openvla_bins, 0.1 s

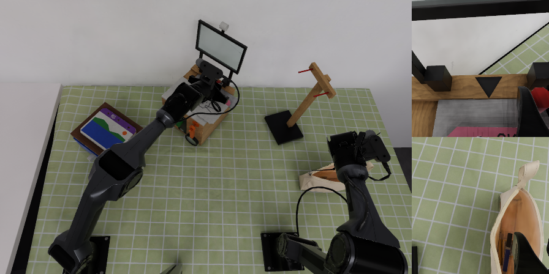R 439 89 743, 52 28 81, 17 89 -42, 23. L 41 -181 826, 46 -40 79, 81 55 -20, 15. Camera 851, 7 -44 -90

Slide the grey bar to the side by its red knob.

128 128 128 128 128 128 60 129 129 128 128 128 128 23
